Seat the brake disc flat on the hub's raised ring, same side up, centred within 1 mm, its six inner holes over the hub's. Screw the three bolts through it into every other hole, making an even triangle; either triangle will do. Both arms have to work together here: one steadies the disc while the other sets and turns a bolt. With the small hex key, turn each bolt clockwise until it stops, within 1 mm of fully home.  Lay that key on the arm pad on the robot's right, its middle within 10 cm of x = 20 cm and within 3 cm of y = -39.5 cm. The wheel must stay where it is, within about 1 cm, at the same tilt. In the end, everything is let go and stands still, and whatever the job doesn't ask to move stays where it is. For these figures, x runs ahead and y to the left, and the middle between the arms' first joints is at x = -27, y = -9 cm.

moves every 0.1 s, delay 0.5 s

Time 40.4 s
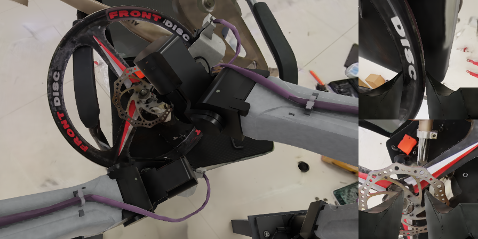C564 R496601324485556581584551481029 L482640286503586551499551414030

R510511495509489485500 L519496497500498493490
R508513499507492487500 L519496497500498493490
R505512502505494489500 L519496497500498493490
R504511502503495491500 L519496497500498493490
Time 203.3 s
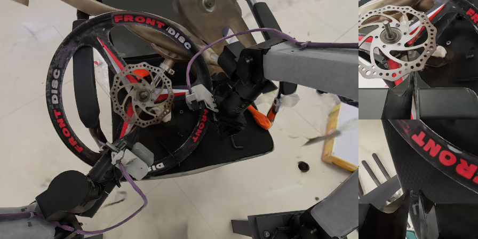C564 R534635302458584466495535594012 L481613302550504587573551456002

R504510502
R504510502
R504509501
R504507501
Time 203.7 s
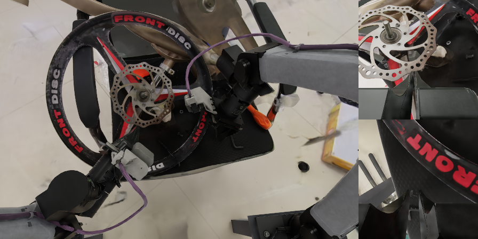C564 R534638302457584467493534594012 L481613302550504587573551456002

R504504501
R504503501
R504503501
R504503501
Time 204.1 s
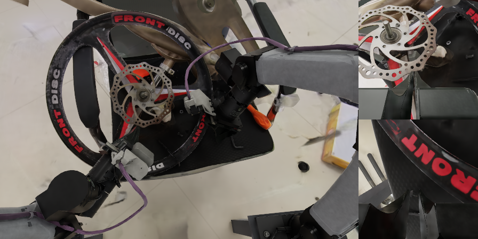C564 R534641303457584466493534594012 L481613302550504587573551456002

R503502501
R502501501
hold
hold
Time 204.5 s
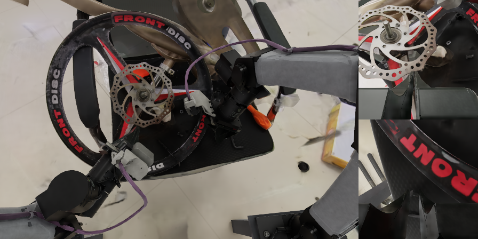C564 R534641303457584466494534594012 L481613302550504587573551456002

hold
R501501500
R501502500499500500490
hold
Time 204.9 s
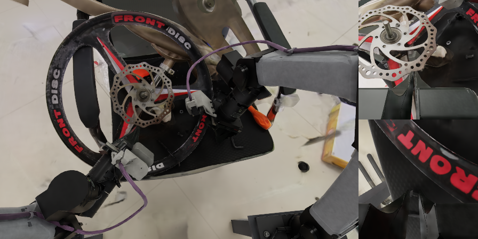C564 R535642303457584467495534594012 L481613302550504587573551456002

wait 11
R499500501500500500514
R500500500500500500511
R500500501500500500509
R500502503
R500502503
R501502503
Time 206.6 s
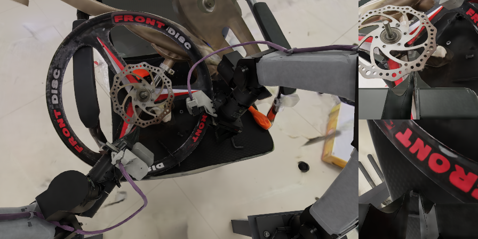C564 R535642303457584466495535594013 L481613302550504587573551456002

R500502503
R501502503
R501502503
R500502503
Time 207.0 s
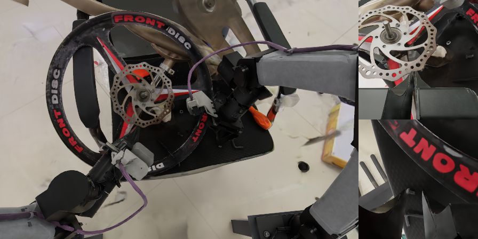C564 R535642302457583465495537593022 L481613302550504587573551456002

R500497503502500500500
R499492504503500501500
R499488505505500502500
R498485507506500503500
R498476505507502498500
R498467503507505493500
R499467502508509488500
R500472501508511484500
R502477499508514481500
R504480499508515480500
R504480500510517480500
R504480502511518481500
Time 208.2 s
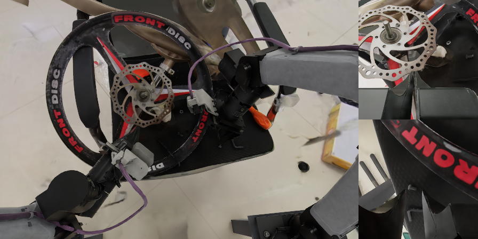C564 R535638302459586469500534594022 L481613302550504587573551456002

R504480503514519483500
R504481504516520485500
R503482504517520487500
R505486502517521487500
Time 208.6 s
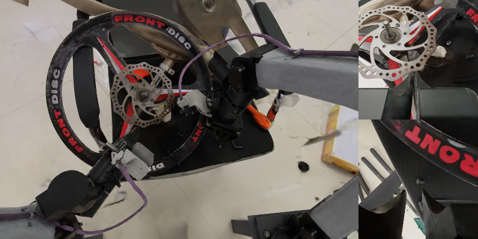C564 R535635300474593475516530594022 L481613302550504587573551456002

R507490499517521487500
R509492498517521488500
R509491498518521489500
R509490499519521489500
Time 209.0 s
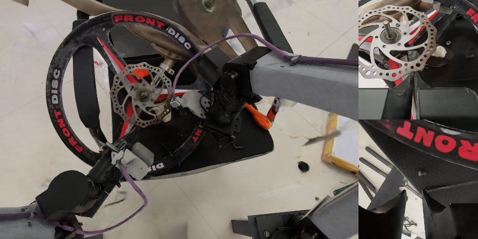C564 R535632300486598488534516593022 L481613302550504587573551456002

R508490500520521490500
R508491501521521491500
R508491502522521494500
R508490502522521496500
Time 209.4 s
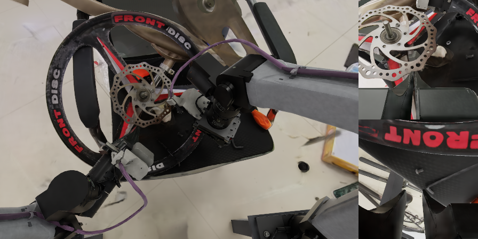C564 R535632299496600503551500586022 L481613302550504587573551456002

R507489502523521498500
R507490503524520500500
R506490503525519502500
R507490503525519504500
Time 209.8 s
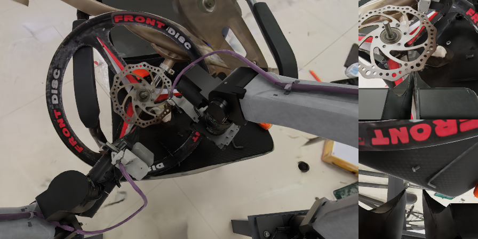C564 R535633298507598517564482575022 L481613302550504587573551456002

R507489504525518505500
R507489504525518506500
R507490504525517508500
R507490504525516509500
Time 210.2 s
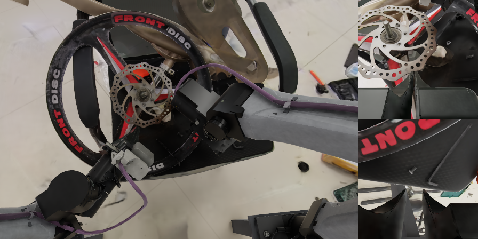C564 R535634298512593533575469559022 L481613302550504587573551456002

R507490504525515509500
R507489505525515509500
R507489505525515510500
R507489505525515510500
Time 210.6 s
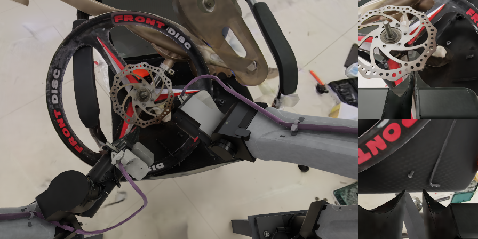C564 R535634298513586549584464541022 L481613302550504587573551456002

R507488505525514511500
R507488505525514511500
R508488505526514511500
R508488505526514512500
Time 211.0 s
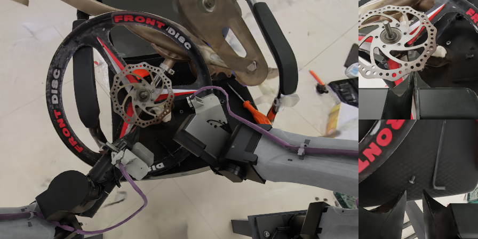C564 R535635298512576564591466524022 L481613302550504587573551456002

R508488505526515511500
R509489504526515511500
R508491505526515511500
R509490505527514512500
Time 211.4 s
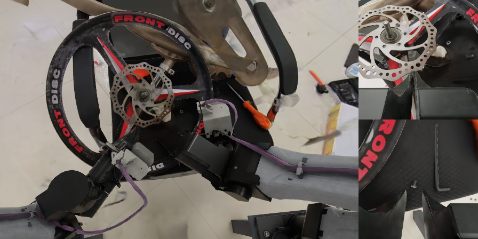C564 R535636298512564576596473508022 L481613302550504587573551456002

R508492505523512510500
R508493504519509508500
R506494504516507507500
R505495504515505506500
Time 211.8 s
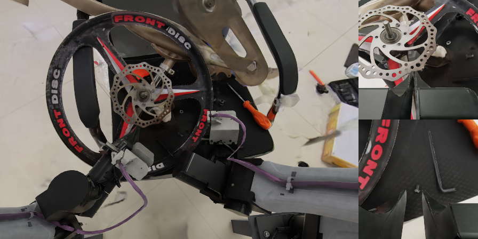C564 R535637298515549586598482493022 L481613302550504587573551456002

R505496503514504505500
R506495502512503504500
R506492501510502503500
R505490501508502502500
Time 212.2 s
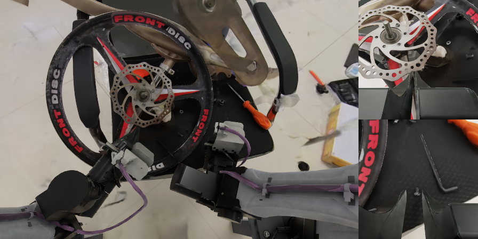C564 R535638299520539590598491482022 L481613302550504587573551456002

R505490501508501501500
R504490501507501500500
R505490501507500499500
R503491501506500500500
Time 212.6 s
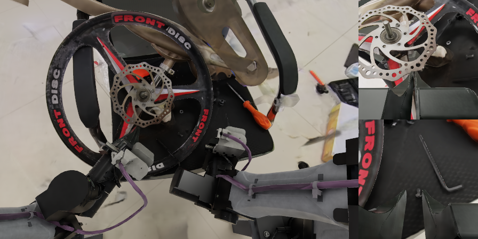C564 R536640299522534591598496478022 L481613302550504587573551456002

R503493501504500500500
R500494501
R499496501
R498497500
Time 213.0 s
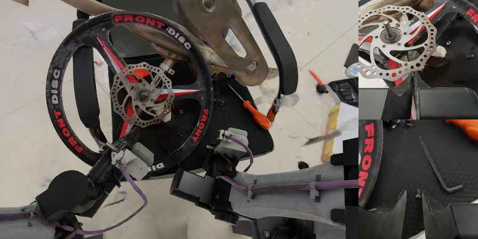C564 R536640300522531592597498478022 L481613302550504587573551456002

R498498500
hold
hold
hold
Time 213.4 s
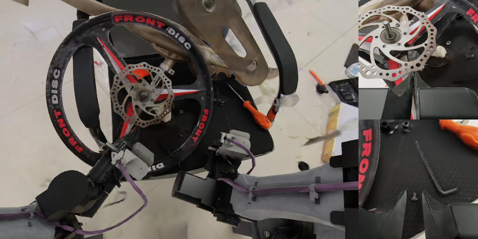C564 R537638300523528593597497477022 L481613302550504587573551456002

hold
R501503498499499500500
R502505497499497500500
R502508497499496499500
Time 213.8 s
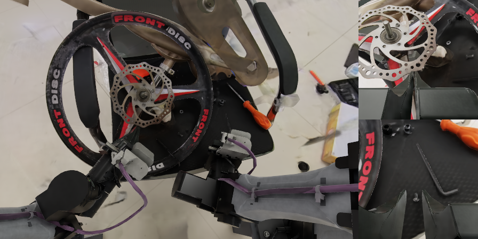C564 R537638300522528594597499477022 L481613302550504587573551456002

R503509497498496496500
R503508497498497494500
R502510497498498494500
R502512498498499496500
R503511498498499496500
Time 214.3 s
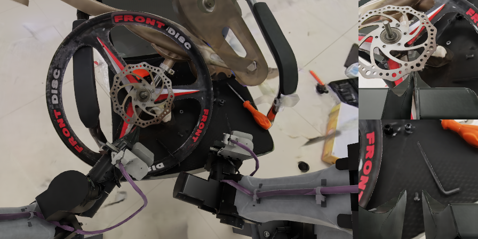C564 R537638300519527594598504479022 L481613302550504587573551456002

R503509498498499496500
R503507499498499495500
R503507499498499495500
R503507498498499495500
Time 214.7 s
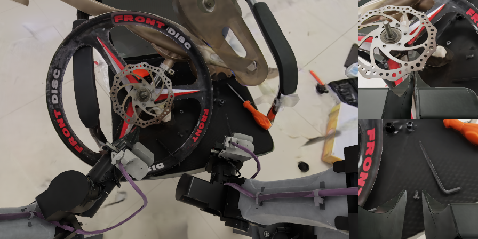C564 R536640299518527595598503481022 L481613302550504587573551456002

R503507498498500495500
R502506499498500497500
R499503500
R498501500
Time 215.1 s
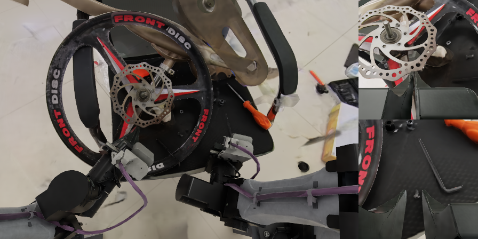C564 R536640299518527595598503481022 L481613302550504587573551456002

R498501500
R498500501
R498500501
R498500501
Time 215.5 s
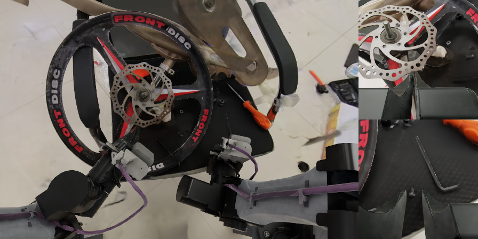C564 R538642299519527594598498481022 L481613302550504587573551456002

R498499501
R498499501
R498499501
R498499501
